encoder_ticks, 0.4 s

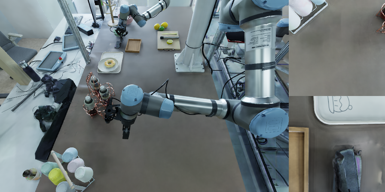R joints 51 -53 77 -72 110 -33, 679 -283 96, 25 -2 -97, 97 -5 25, 10. L joints -95 -83 -104 -97 -136 -8, 480 808 287, 21 0 -98, 3 -100 1, 87. Camera 351 1114 1009, 5 -58 -82, -100 -4 -3
2623,1442,2927,1225,3301,1670,10,970,1108,868,947,500,1954,87

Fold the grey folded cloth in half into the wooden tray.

2668,1439,3044,1099,3330,1635,0,970,1108,868,947,500,1954,88
